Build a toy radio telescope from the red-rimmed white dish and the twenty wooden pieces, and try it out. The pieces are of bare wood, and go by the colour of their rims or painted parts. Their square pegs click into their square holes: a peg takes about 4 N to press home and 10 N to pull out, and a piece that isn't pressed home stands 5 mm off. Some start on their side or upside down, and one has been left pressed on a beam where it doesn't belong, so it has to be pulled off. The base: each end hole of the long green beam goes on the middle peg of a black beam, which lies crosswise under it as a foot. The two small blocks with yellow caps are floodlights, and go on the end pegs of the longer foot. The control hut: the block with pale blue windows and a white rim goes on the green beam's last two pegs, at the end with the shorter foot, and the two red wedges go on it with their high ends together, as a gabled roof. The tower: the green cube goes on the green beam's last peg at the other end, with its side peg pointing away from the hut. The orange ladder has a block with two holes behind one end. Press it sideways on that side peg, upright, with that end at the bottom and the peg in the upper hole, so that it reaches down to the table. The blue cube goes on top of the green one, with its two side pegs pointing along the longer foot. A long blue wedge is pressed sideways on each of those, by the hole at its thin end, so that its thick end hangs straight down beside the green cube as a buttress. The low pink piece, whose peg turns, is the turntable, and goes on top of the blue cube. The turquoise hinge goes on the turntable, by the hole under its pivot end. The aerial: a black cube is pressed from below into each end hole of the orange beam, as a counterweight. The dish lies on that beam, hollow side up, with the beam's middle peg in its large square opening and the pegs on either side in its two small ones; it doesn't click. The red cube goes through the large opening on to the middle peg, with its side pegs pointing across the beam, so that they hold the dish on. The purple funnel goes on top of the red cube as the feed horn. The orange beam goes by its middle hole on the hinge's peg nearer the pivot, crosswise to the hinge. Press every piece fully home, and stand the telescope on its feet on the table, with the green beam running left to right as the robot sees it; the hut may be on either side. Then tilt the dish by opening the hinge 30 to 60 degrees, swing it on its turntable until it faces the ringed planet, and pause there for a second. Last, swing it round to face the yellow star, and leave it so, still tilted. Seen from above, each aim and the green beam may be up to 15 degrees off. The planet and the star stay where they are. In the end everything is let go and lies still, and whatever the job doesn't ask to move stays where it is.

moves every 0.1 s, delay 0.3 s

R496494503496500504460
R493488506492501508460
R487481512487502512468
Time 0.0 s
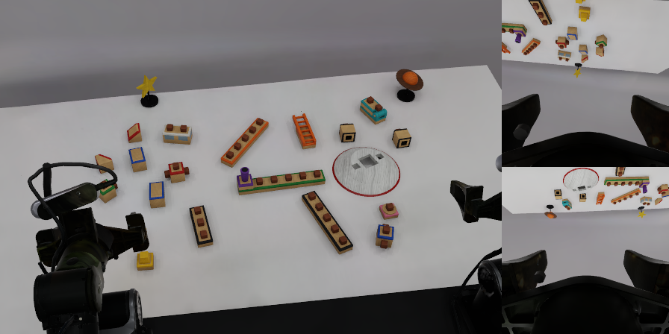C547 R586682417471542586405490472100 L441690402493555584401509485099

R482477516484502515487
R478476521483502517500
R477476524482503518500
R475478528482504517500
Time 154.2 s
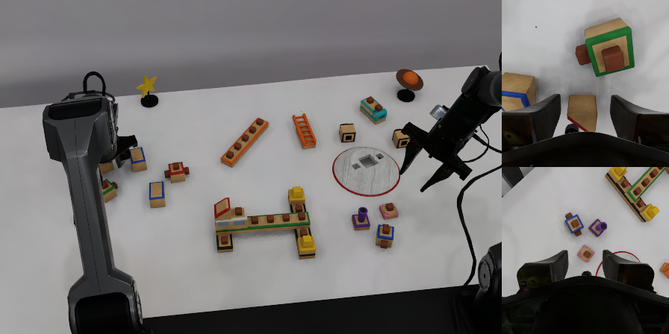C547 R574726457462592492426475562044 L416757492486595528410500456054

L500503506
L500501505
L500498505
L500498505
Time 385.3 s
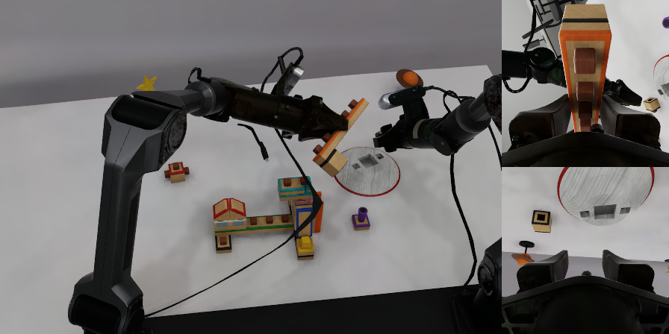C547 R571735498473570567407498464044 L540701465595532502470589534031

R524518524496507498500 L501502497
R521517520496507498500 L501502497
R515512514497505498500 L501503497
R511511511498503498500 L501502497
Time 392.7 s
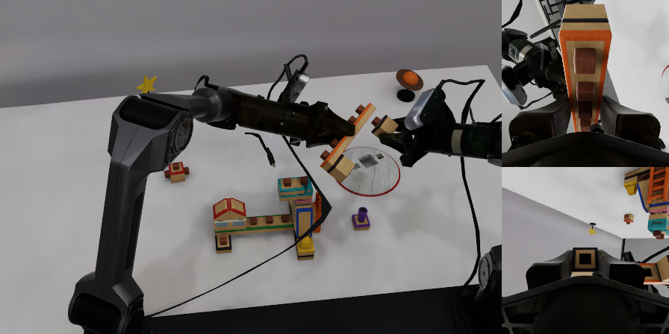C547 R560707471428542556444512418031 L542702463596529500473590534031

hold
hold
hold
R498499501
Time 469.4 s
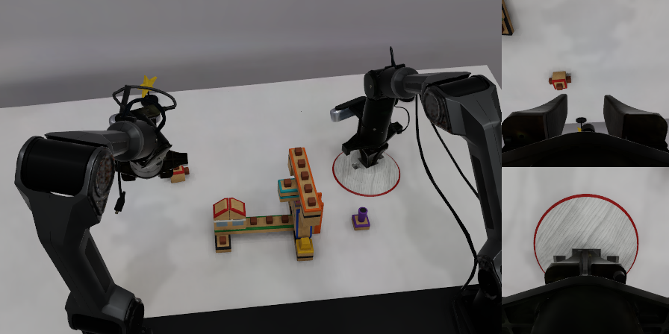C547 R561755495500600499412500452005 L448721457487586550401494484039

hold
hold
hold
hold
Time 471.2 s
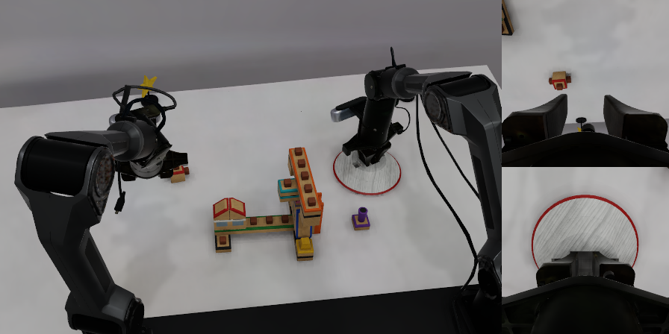C547 R561754495500600500412500452017 L448721457487586550401494484039

R500492501500500500510
R500494501500500500510
R500494501501500500510
R500494501501500500510
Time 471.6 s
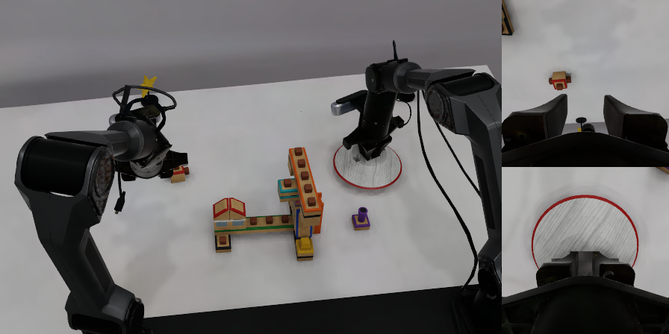C547 R560751495500600500412500452017 L448721457487586550401494484039

R500495501501500500510
R500497500500500500510
R501499500500500500510
R501499500500500500510
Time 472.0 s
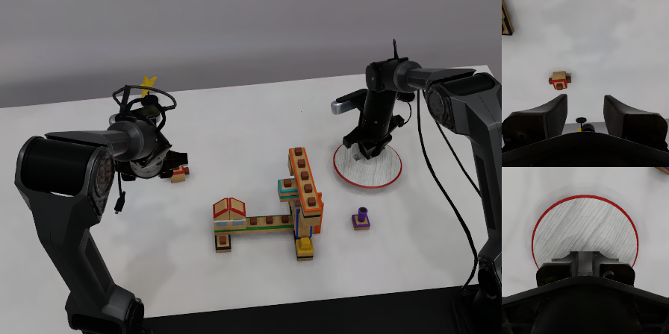C547 R560749495499600501412500452017 L448721457487586550401494484039

R500499501500500500510
R500500500500500500510
R500500500500500500510
R500500500500500500510
R500500500500500500510
R499486500500500500510 L500499501499496498492
R498472500500501501510 L499499501498491495491
R486470501498506506510 L498500502497485491495
R474475502497511511510 L497500502496481489500
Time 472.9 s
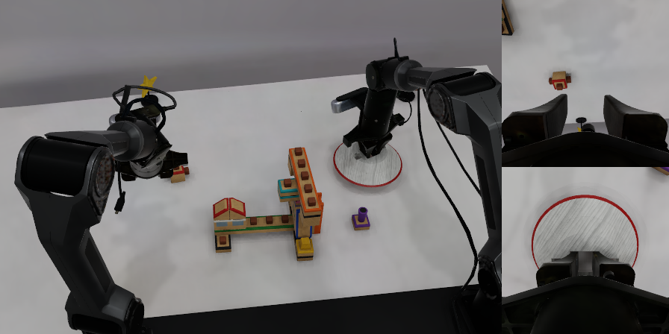C547 R560749495499600500413500452017 L448721457487586550401495484036

R465486501495515514510 L497503501494479489500
R462494500494517516510 L498504501493478488500
R461499500493517516510 L500505500493477488500
R461504500491517516510 L501505500493477487500
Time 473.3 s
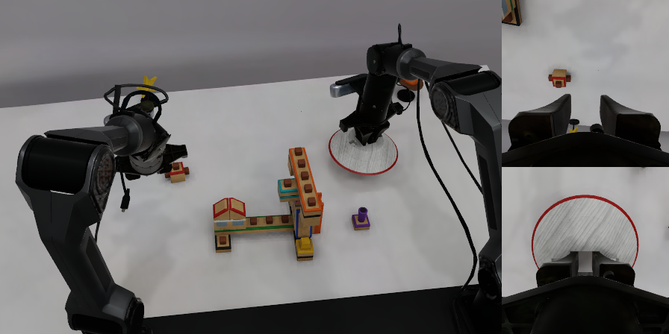C547 R554739497491600500409491460017 L449720458489588546406505468031

R461504501490517516510 L502505500493477487500
R462504501490517516510 L503505501493478487500
R462502502490517516510 L504506500493478487500
R462502502490517516510 L506507500492478487500
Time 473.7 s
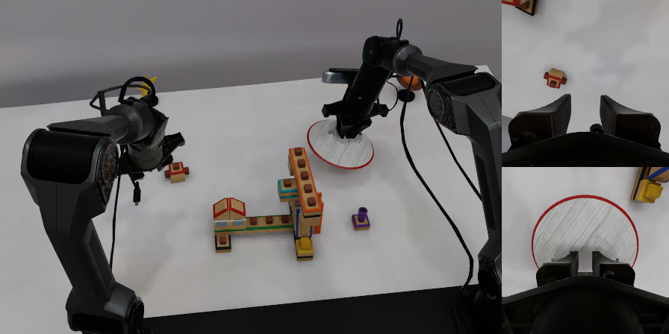C547 R542738498473596497406473479017 L449721458492592538417515446031

R462501504490516516510 L507507501492478487500
R463501505490516516510 L508507501492478487500
R464500506490516516510 L509507502492478486500
R465499507489517516510 L510507502492478486500
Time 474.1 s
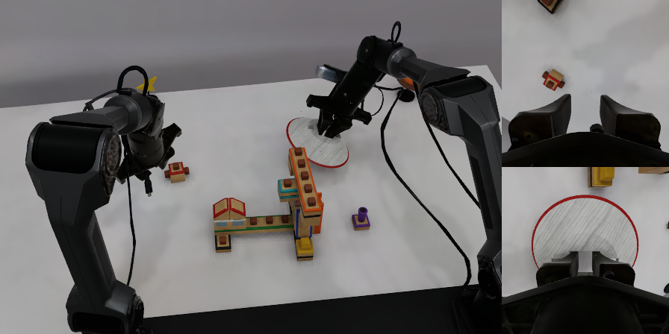C547 R531737498456590494410456501017 L451722459497595531435522427031

R466498509489517516510 L511506503492479486500
R467497511489517516510 L512506503492479486500
R468497512489516516510 L512505503491479486500
R469496512489516516510 L513505504491479485500
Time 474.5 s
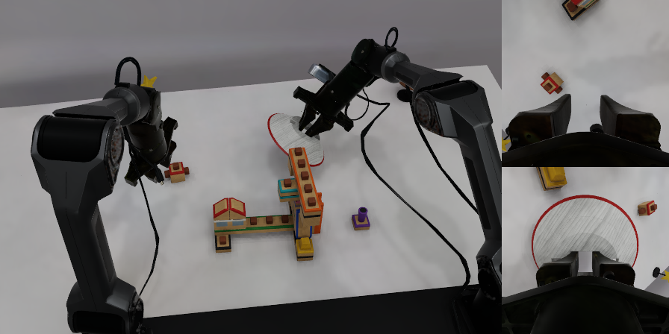C547 R520736500441580492420443522017 L454724461505597525458525413031

R471495512488516516510 L514505505491480485500
R472495513488516516510 L515504505491480485500
R473495514487515516510 L516503506491480485500
R474495514487515516510 L516502507491481485500
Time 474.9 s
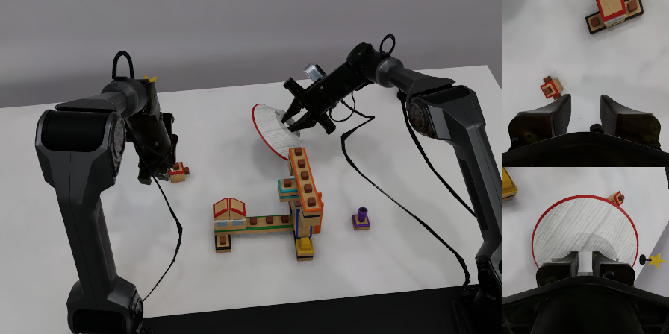C547 R511734503427568494436435541017 L457725463515597521482524405031

R476496514486515516510 L517501508490481484500
R478496514486515516510 L517501509490481484500
R480496515486514516510 L517500510490481483500
R481497516486514516510 L517499511491482483500
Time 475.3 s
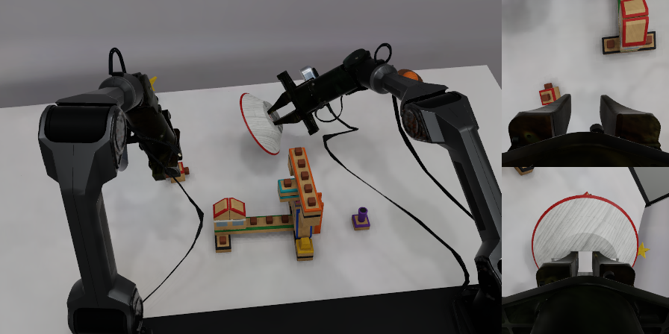C547 R503732507416555498455433559017 L462726466526595519506518402031

R483498516485513516510 L517497512491482483500
R484500516485513516510 L518496513490482482500
R487502514486512515510 L518496514490483482500
R490503513488510513510 L517495515490483481500
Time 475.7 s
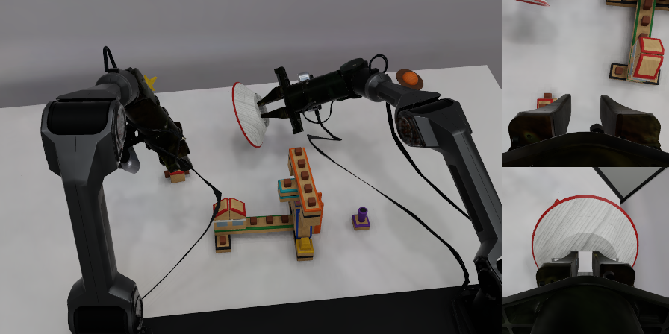C547 R497730511408540504476437574017 L466725471539590519529507405031

R494503509492507509510 L516494516490484481500
R497502506496504505510 L516493517491484481500
R499501504498502502510 L515491518491484481500
R499501503499502501510 L514491519491484480500
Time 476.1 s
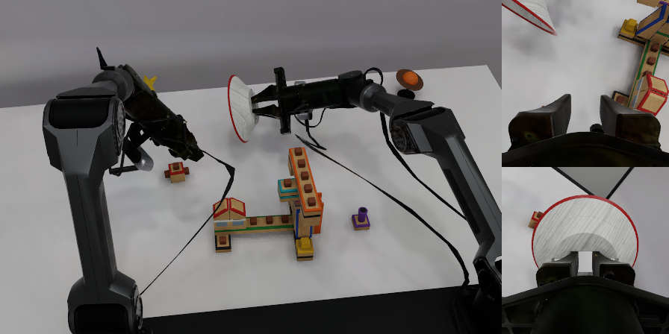C547 R493731515404528509492446584017 L470724477551583521547493412031

R499502502499502501510 L513490520491485479500
R499503502499501501510 L512490521491485479500
R500504501500501500510 L511489521491486479500
R500504500500500500510 L510488522491486478500
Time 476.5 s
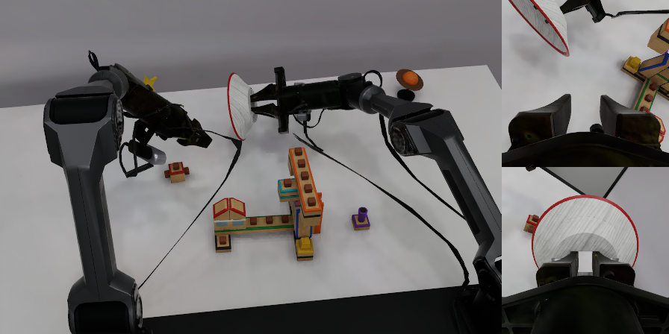C547 R493730515404527510494446584017 L473722484562574526560476423031

R500502500500500500510 L508487523492487478500
R500501500500500500510 L507487523492487477500
R500501500500500500510 L506490515494492483500
R500500500500500500510 L505491513495493484500
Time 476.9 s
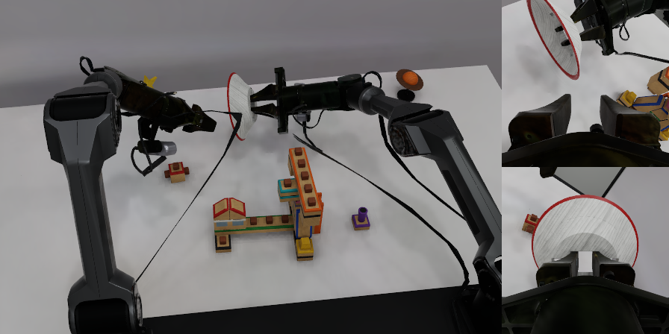C547 R493731516404526511495447584017 L475719492572562533565458437031

R500500500500500500510 L504491513496494485500
R500500500500500500510 L503491513496494485500
R500500500500500500510 L502492509496496488500
R500500500500500500510 L505495507497498491500
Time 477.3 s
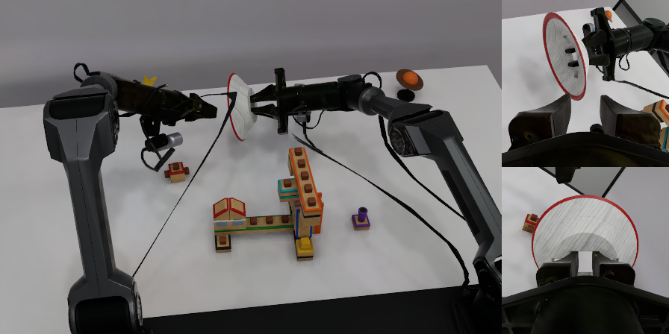C547 R493731516404526511495447584017 L475718497577551539564445446031

R500500500500500500510 L508496506497499493500
R500500500500500500510 L510497506498500493500
R500500500500500500510 L511498505498500493500
R500500500500500500510 L512498505498500493500
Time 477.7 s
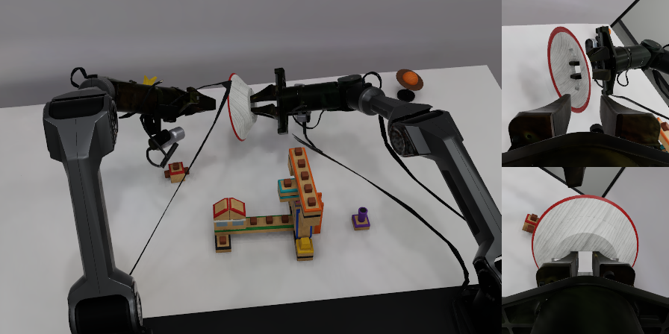C547 R493731516404526511495447584017 L474717501578546542562439451031

R500500500500500500510 L512498504498500494500
R500500500500500500510 L510497502499501495500
R500500500500500500510 L508497500499501496500
R500500500500500500510 L507497499499501497500
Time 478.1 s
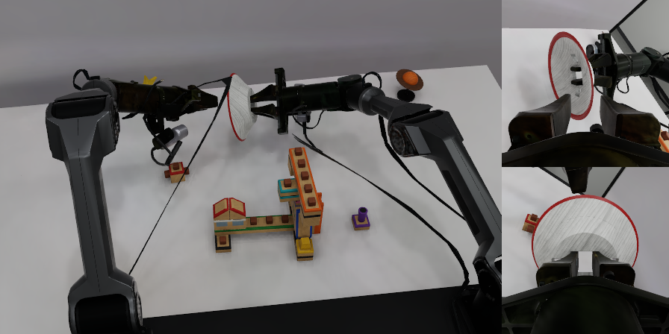C547 R493731516404526511495447584017 L476717503579543543561436453031

R500500500500500500510 L506497499499502497500
R500500500500500500510 L506498499499502497500
R500500500500500500510 L506498499499502498500
R500500500500500500510 L505498498
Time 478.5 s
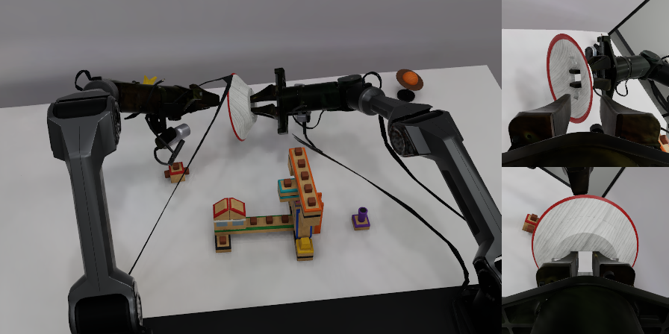C547 R493731516404526511495447584017 L476717504579542544560435453031

R500500500500500500509 L503498498
R500500500500500500509
R500500500500500500510
R500500500500500500510
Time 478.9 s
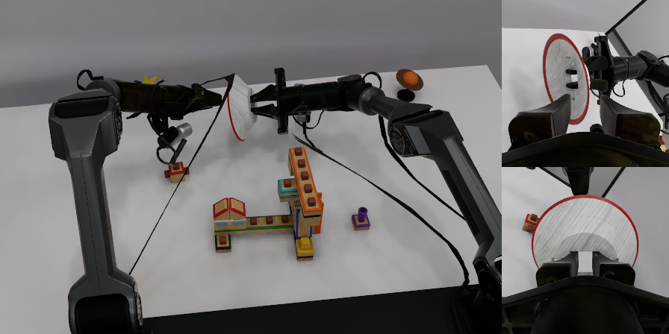C547 R493731516404526511495447584017 L478717503581541542558434453031

R500500500500500500509
R500500500500500500510 L505501503
R500500500500500500510 L511502506500499501500
R500500500500500500509 L515505507
R500500500500500500509 L515507508
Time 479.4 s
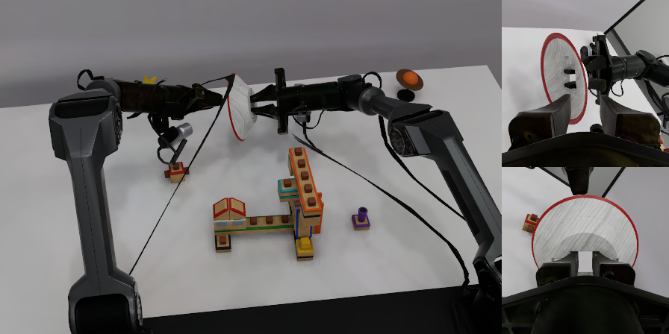C547 R493731516404526511495447584017 L478716503581541542558433453031

R500500500500500500510 L509507508
R500500500500500500510 L505507508500497501500
R500500500500500500510 L504506508500497501500
R500500500500500500509 L505506509
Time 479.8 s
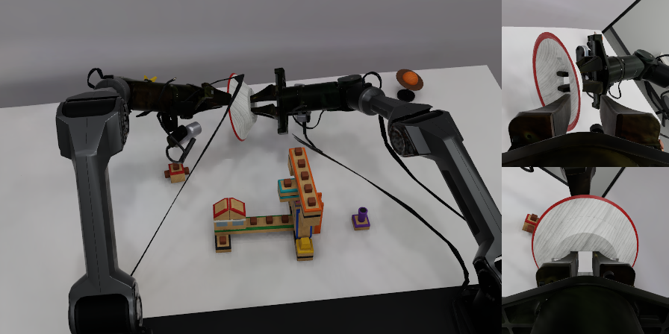C547 R493731516404526511495447584017 L484717504582541541557433452031

R500500500500500500509 L505506508
R500500500500500500510 L505506508
R500500500500500500510 L504506507
R500500500500500500509 L503505507
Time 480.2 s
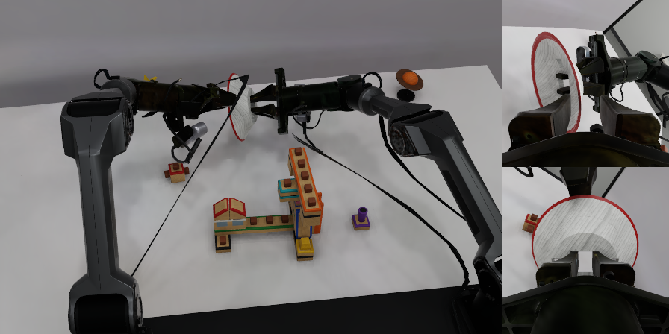C547 R493731516404526511495447584017 L486719506581541541558433453031

R500500500500500500509 L501504506
R500500500500500500510 L499503505
R500500500500500500510 L498502504
R500500500500500500509 L498502504
